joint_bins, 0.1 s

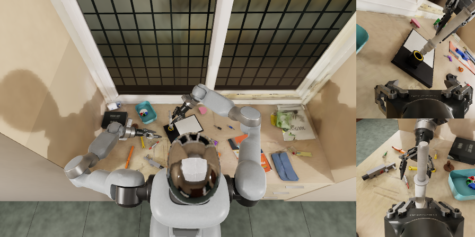R joints 9 76 -66 54 39 0 -68, 505 100 141, -28 64 -71, 91 40 0, 21. L joints 41 -31 23 -74 -63 27 54, 452 183 64, 16 -85 -50, -63 -48 61, 102. Camera -151 26 1309, 50 2 -86, 0 -100 -2

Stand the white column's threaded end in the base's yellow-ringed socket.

128 128 128 128 128 128 128 0 128 128 128 128 128 128 128 255
